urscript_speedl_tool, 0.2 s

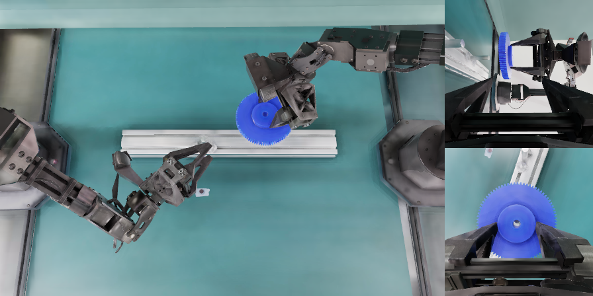R 94 791 359, -40 90 -17, -34 3 94, 55. L -33 783 263, 71 1 71, 2 -100 -1, 73. Camera 943, 0 94 33, 100 0 0

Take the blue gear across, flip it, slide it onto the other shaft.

speedl(in_tool([0.106, -0.005, -0.017, 0.02, 0.02, 0.00]), a=5) # right
rq_move(113) # right
speedl(in_tool([0.011, 0.002, 0.054, 0.00, 0.00, 0.00]), a=5) # left
rq_move(2) # left
